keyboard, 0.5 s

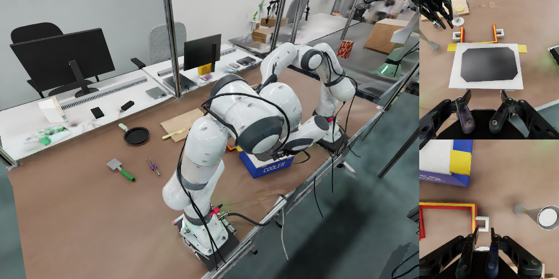R 69 880 917, 0 100 0, -87 0 -49, 32. L 378 813 704, -14 93 34, 92 0 39, 75. Camera 964, 0 70 72, 100 0 0

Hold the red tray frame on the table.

L> d2 f2 s1
